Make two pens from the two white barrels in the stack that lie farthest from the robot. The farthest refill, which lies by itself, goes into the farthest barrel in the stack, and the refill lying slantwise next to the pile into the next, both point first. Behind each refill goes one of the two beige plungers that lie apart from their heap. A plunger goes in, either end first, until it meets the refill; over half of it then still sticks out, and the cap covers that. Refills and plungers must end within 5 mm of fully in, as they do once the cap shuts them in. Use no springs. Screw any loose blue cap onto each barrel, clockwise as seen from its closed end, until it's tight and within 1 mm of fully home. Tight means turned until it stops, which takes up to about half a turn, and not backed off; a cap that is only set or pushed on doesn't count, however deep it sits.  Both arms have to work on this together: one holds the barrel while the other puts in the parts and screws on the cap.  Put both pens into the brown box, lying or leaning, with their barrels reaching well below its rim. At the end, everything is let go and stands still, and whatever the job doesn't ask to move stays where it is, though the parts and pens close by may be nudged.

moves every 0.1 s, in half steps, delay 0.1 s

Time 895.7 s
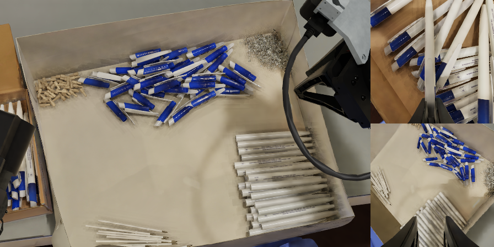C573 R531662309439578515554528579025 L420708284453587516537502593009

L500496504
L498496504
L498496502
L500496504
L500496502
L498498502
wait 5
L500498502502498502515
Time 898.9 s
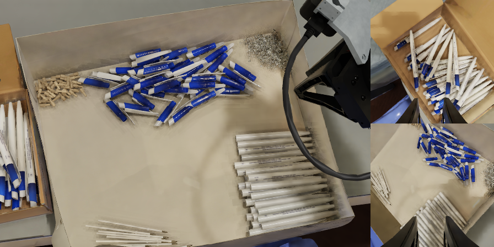C573 R531662309439578515554528579025 L421672286453586519536499593023

L499506494
L498506498
L500504500
L500504500
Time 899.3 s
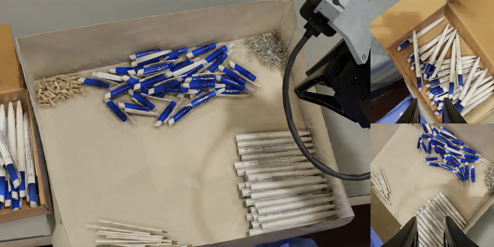C573 R531662309439578515554528579025 L420672285453586518536501593023

L500504500
L502504500
L502504500
L502504500
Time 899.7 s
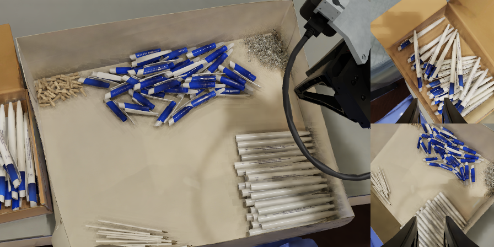C573 R531662309439578515554528579025 L420672285453586517536501593023

L502504500
L502504500
L502504500
L502504500
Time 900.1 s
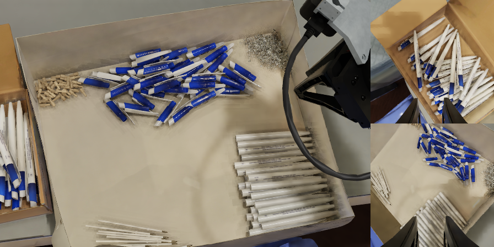C573 R531662309439578515554528579025 L420672285453586517536501593023

hold
hold
hold
hold
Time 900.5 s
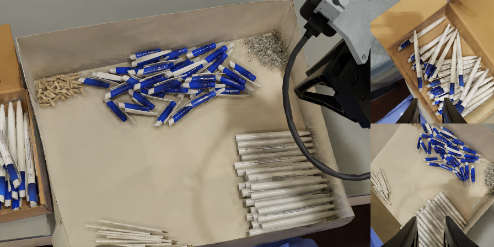C573 R531662309439578515554528579025 L420672285453586517536501593023

done
